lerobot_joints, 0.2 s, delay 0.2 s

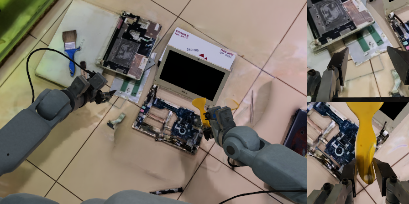R joints -16 43 -62 100 85 -31 29, 406 -103 143, 31 25 -92, 55 -84 -5, 25. L joints 63 -40 -1 -90 -33 26 13, 466 262 149, 55 -34 -77, -55 -83 -3, 55. Camera 97 15 1467, 25 6 -97, 23 -97 0
{"right_j1.pos": -16.3, "right_j2.pos": 43.3, "right_j3.pos": -62.1, "right_j4.pos": 99.8, "right_j5.pos": 84.6, "right_j6.pos": -31.0, "right_j7.pos": 29.1, "right_grip.pos": 24, "left_j1.pos": 63.0, "left_j2.pos": -39.5, "left_j3.pos": -0.9, "left_j4.pos": -90.1, "left_j5.pos": -33.2, "left_j6.pos": 25.8, "left_j7.pos": 13.2, "left_grip.pos": 54}

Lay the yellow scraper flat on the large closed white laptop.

{"right_j1.pos": -7.8, "right_j2.pos": 44.7, "right_j3.pos": -71.1, "right_j4.pos": 97.5, "right_j5.pos": 71.3, "right_j6.pos": -32.9, "right_j7.pos": 11.5, "right_grip.pos": 9, "left_j1.pos": 60.4, "left_j2.pos": -37.1, "left_j3.pos": 3.5, "left_j4.pos": -93.3, "left_j5.pos": -29.1, "left_j6.pos": 26.1, "left_j7.pos": 19.2, "left_grip.pos": 54}
